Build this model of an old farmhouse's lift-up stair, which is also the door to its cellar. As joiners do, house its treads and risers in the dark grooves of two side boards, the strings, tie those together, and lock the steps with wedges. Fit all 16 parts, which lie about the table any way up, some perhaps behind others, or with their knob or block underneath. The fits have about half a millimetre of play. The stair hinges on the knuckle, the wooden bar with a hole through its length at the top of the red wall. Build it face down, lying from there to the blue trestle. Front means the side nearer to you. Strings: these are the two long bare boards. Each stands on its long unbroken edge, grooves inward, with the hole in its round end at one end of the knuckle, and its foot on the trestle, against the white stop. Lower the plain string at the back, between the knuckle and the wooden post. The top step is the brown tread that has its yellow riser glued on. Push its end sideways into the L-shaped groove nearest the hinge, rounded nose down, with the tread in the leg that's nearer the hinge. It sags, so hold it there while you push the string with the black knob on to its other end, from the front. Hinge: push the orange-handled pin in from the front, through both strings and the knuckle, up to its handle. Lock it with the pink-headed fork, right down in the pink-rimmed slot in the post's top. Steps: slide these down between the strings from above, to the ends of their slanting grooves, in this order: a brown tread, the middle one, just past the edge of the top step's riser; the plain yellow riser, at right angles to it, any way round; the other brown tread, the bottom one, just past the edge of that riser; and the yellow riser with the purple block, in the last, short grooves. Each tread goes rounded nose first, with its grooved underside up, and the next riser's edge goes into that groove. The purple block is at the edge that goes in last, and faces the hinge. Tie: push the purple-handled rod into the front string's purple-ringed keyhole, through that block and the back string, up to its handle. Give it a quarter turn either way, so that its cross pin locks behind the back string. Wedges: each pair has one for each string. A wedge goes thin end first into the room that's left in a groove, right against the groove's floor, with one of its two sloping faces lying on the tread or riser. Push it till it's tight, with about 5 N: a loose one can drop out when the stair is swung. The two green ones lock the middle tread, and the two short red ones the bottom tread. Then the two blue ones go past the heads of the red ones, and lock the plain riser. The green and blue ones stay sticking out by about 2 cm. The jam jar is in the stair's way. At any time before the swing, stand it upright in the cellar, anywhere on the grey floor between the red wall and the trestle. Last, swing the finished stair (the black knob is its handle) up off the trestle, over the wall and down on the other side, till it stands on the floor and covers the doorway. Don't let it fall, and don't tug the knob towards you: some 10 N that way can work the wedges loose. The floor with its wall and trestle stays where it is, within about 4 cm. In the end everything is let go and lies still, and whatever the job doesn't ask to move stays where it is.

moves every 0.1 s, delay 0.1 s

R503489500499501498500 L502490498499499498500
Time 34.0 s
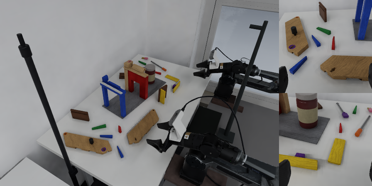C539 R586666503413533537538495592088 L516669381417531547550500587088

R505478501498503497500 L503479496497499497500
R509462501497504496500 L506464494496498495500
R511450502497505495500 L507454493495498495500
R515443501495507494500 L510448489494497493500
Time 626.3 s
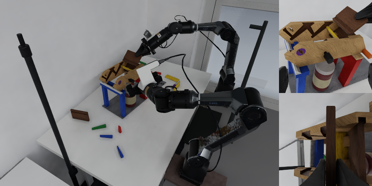C539 R496627475420557481541574553010 L500628418463527589587478544088

hold
hold
hold
hold
R500498499
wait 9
R499501499
R499502498
R498502497
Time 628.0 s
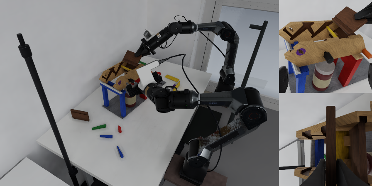C539 R496627475420557481541575553010 L500628418463527589587478544088

R498503497
R498503499
R498502500
R499502501
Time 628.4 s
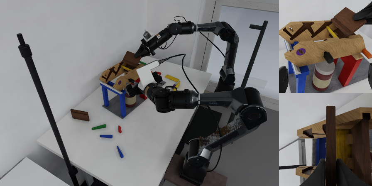C539 R496628474420557480541575552010 L500628418463527589587478544088

R499501502
hold
R500501502
R500502501
R500501501
R500501502
R500502502
R500502502
R500502502
R500502502
R500502501
hold
hold
R500502501
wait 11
R499502499499500501492
R498505497
R497506496
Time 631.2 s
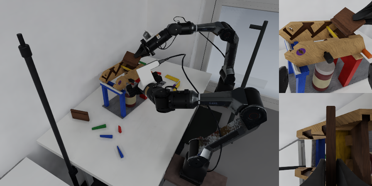C539 R495629474420557481540575552010 L500628418463527589587478544088

R496506494
R496507493
R496507493
R496506494
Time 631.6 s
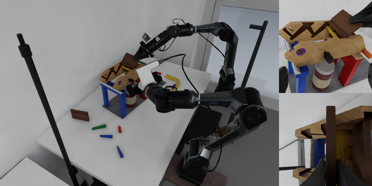C539 R494631472420556481540575553010 L500628418463527589587478544088

R496505495
R496505495
R496505495
R496505494
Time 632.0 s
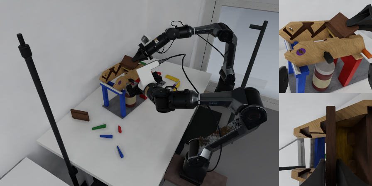C539 R493633471420556480540575552010 L500628418463527589587478544088

R496504494
R495504494
R495504494
R497503496
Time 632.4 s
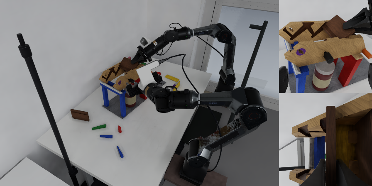C539 R491635469420556480540576552010 L500628418463527589587478544088

R497502496
R497503496
R497502496
R498501498
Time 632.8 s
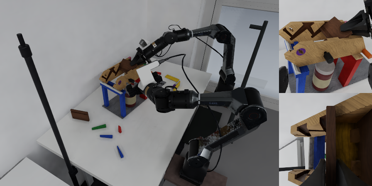C539 R490636467419556480540576552010 L500628418463527589587478544088

hold
hold
hold
R500499499500501500514
R500499499500501500507
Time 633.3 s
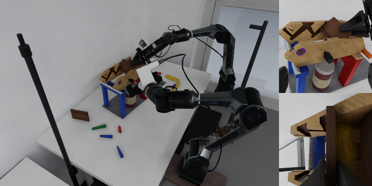C539 R490636467419556481540576551011 L500628418463527589587478544088

hold
R502503500
R502502500
R502502500
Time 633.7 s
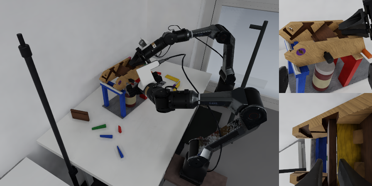C539 R489635467419555481540576551016 L500628418463527589587478544088

R502502500
R504499500
R507497501
R509494502
R511492502
R515488502
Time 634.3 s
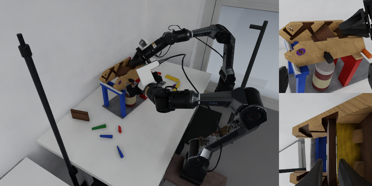C539 R490635467419556481541576551016 L500628418463527589587478544088

R518483503
R520480504
R521479505
R515485505
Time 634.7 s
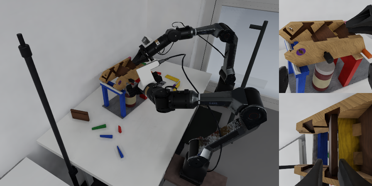C539 R494631467419556481540576551016 L500628418463527589587478544088

R509492505
R505497506
R504498506
R504498506
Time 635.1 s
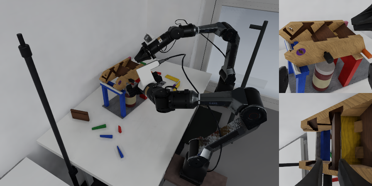C539 R497629467419556480540576552016 L500628418463527589587478544088

R504498505
R504498505
R504497505
R504497505
R504497505
R504497505
R504497505
R504497505
R503497505
R503497504
R502499503
R501499502
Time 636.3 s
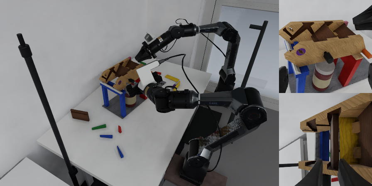C539 R497628468419556481540576551016 L500628418463527589587478544088

hold
hold
hold
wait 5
R494495504501498503485
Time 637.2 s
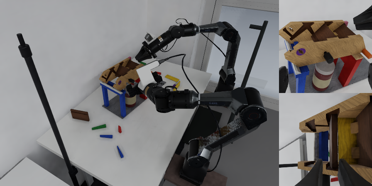C539 R497628468419556481541576551016 L500628418463527589587478544088

R488492508501498505485
R487491508501498506500
R485497506499498503500
R485504505498498500500
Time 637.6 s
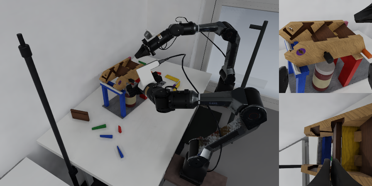C539 R495625471417553480536576554000 L500628418463527589587478544088

R486507504498498498500
R489509503497498497500
R491509501497498497500
R491508501497498497500
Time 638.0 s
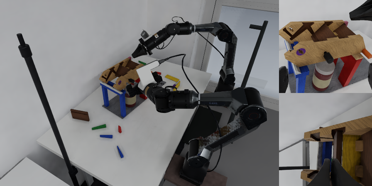C539 R492626473418553479536576553000 L500628418463527589587478544088

R491508501497498497500
R493507500498499498500
R495506499
R497504498
